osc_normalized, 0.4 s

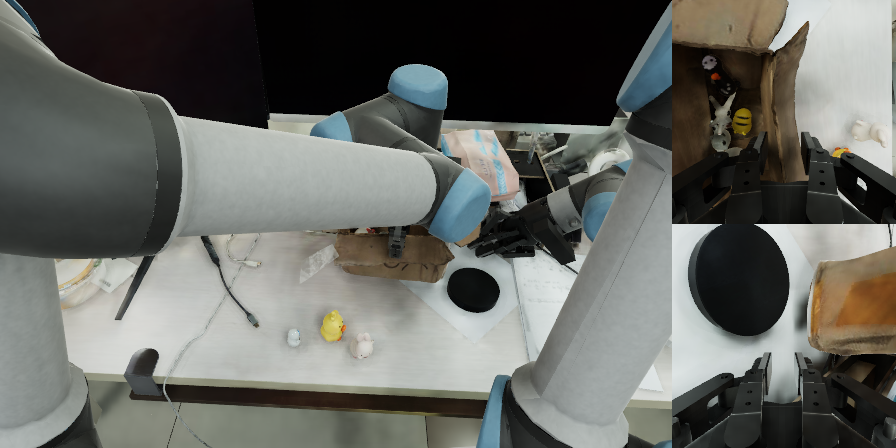R 504 -266 62, 20 68 -71, 19 68 71, 22. L 432 -81 157, 0 0 -100, -97 26 0, 29. Camera -109 49 720, 72 -3 -69, -4 -100 0

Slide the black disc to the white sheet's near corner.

[-0.080, 0.024, -0.128, -0.002, 0.006, 0.000, 0.49, 0.000, 0.000, 0.000, 0.000, 0.000, 0.000, 0.99]
